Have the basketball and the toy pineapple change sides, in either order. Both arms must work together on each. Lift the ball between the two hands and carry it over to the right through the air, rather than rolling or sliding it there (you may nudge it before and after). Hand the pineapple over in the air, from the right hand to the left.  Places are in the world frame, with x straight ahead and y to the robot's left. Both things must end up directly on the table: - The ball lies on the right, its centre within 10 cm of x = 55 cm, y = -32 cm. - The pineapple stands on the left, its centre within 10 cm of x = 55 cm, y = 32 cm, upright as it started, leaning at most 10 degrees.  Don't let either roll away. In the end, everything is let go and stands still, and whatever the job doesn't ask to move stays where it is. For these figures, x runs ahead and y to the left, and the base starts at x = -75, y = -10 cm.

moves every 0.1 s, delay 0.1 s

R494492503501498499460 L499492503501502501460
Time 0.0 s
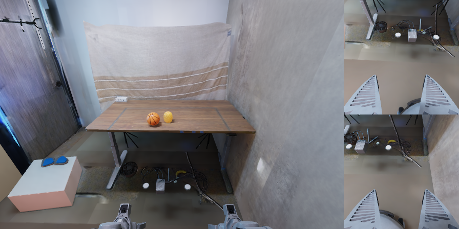C527 R564716348501588548600499500119e551610231 L446715348500587550600500501119e437610230 E500527

R489485506502496498460 L498485507502505502460
R482475508503493496472 L497475510504509504471
R477467510504490494500 L494468513505512505495
R469457514506486492500 L492458516507516508500
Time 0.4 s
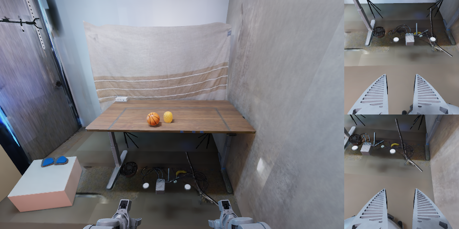C527 R557708352500586551600495508072e552610229 L446707352502585553600503492071e432609229 E500527

R466451517507483490500 L490451520508520510500
R464446519509480489500 L490447521510524511500
R464442523510478488500 L488445522511526513500
R464442523510477487500 L490445522512527513500
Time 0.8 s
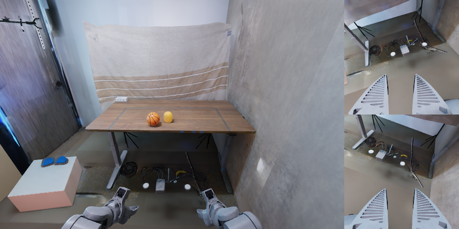C527 R539688358497580560592480532070e558611228 L443687361509578562592518464070e415602230 E500527

R466442525511477487500 L491445523512528513500
R467442525512477487500 L490446523512528514500
R467442526512477487500 L491446522513528514500
R467441527512477487500 L492447521512528513500
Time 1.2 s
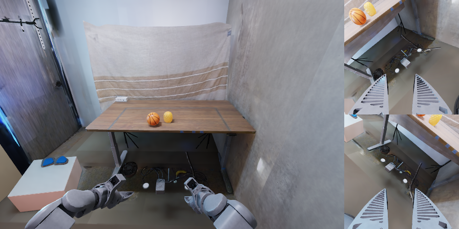C527 R521666365487572568571459557070e573611238 L440664371522569569566542438070e395587234 E500527

R467438529512477487500 L492449520511528513500
R466436531512478487500 L492447522512528513500
R466433533513479487500e520475568 L492445523512527512500
R466433533512480489500e513471565 L491445523511524511500
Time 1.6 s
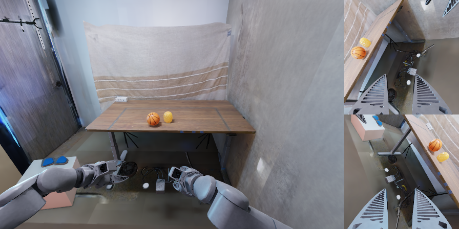C527 R504644372475565571540440569070e585605262 L437643380538562568529562427070e384571240 E500527

R464435530511481490500 L491444525511522510500
R468441527510485492500 L492449522509518508500
R472448524508488494500 L493455520507514507500
R479462517506492496500 L495465516505510505500
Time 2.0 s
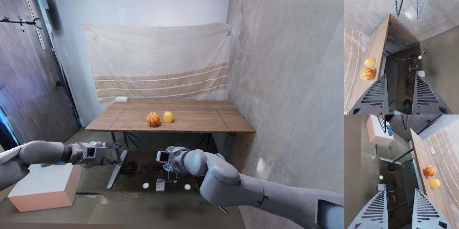C527 R490623380465561572514428568070e588593284 L435624388550560562499572431070e381561250 E500527

R484472513504494497500 L496471513505507503500
R491486506502497498500 L498483508503503501500
R496494503e495501501 L499493503
Re496505497
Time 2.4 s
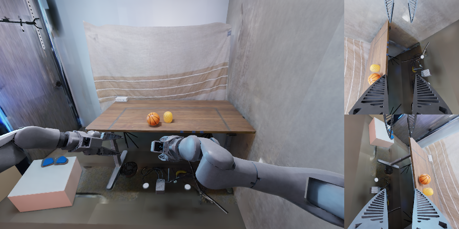C527 R485614384463558572507424565070e587587293 L433615392552559561491576435070e381558255 E500527

R499502498
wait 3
B505499500
B510498501
B514497501
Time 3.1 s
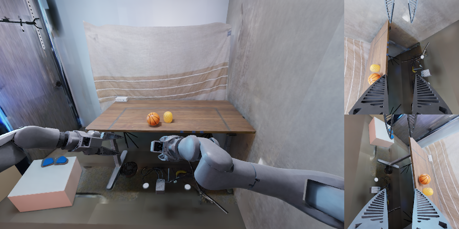C527 R484614384463558572507424565070e586588292 L433615392552559561491575435070e381557256 E500527

B518496502
B520495503
B520495503
B521495503
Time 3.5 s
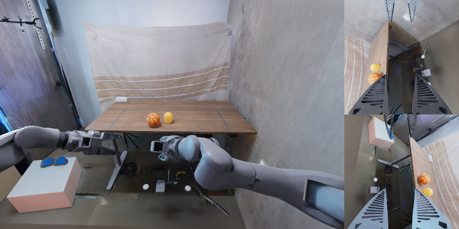C527 R484614384463558572507424565070e586588292 L433615392552559561491575435070e381557256 E500527

B521495503
B521494503
B521494503
B521494503
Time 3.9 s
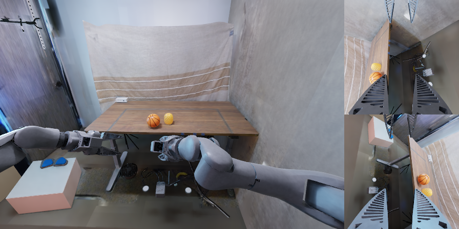C527 R484614384463558572507424565070e586588292 L433615392552559561491575435070e381557256 E500527

B520494503
B520494503
B520495503
B521495502
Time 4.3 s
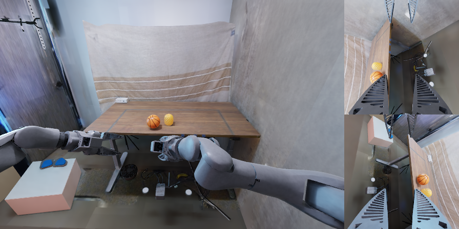C527 R484614384463558572507424565070e586588292 L433615392553559561491575435070e381557256 E500527

B521495502
B521494503
B521494503
B521494503
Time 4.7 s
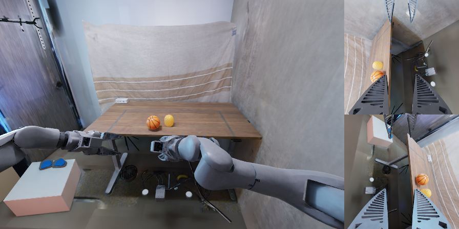C527 R484614384463558572507424565070e586588292 L433615392553559561491575435070e381557256 E500527

B521494503
B521494503
B520494503
B520495503
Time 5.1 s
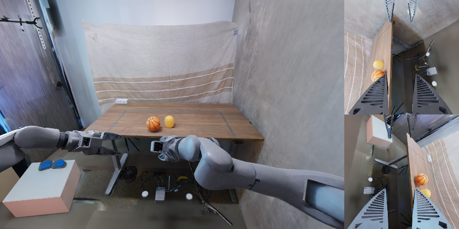C527 R484614384463558572507424565070e586588292 L433615392553559561491575435070e381557256 E500527

B520495503
B521495503
B521494503
B521494503
